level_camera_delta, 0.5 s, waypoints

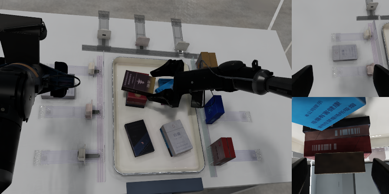R 162 646 385, -78 62 13, -18 -2 -98, 77. L -110 460 278, -3 77 63, 100 0 5, 72. Camera 719, 19 87 46, 98 -21 0

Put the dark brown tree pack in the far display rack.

R496501501502498500486 L500500500500500500499
